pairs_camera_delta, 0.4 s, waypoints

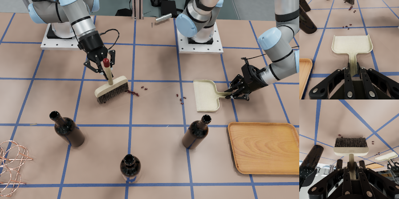R -166 -96 783, 37 86 35, 82 -48 32, 20. L 375 -24 929, -59 40 70, 0 -87 50, 27. Camera 801, 4 -49 -87

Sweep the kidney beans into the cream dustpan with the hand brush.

R: position x=-30 y=-3 z=+0 rotation rx=+0.7 ry=-7.5 rz=-13.9 grip=-20 | L: position x=+0 y=+0 z=+0 grip=-27
